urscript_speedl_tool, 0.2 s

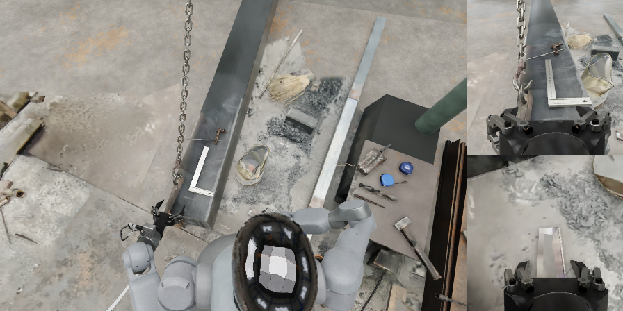R 120 1536 302, -33 91 26, 61 0 79, 71. L -278 1141 287, 22 58 79, 96 1 -28, 97. Camera 1546, -1 91 41, 100 2 0

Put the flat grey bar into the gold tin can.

speedl(in_tool([-0.005, 0.003, -0.002, -0.01, -0.01, 0.00]), a=5) # right
rq_move(178) # right
speedl(in_tool([0.000, 0.000, 0.000, 0.00, 0.00, 0.00]), a=5) # left
rq_move(0) # left
